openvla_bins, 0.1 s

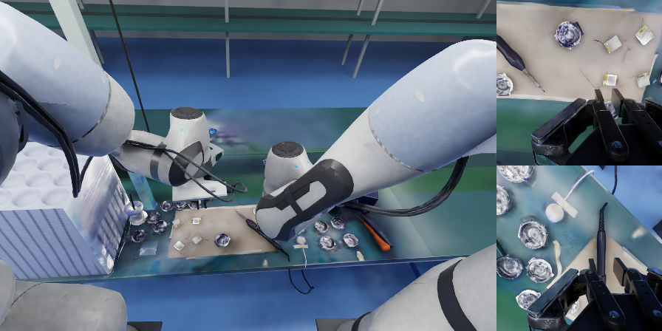R 78 210 761, -2 72 70, -69 50 -53, 31. L -150 126 774, -4 71 70, -98 9 -16, 19. Camera 742, 4 -71 -70

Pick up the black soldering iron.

128 128 128 128 128 128 90 128 128 128 128 128 128 57
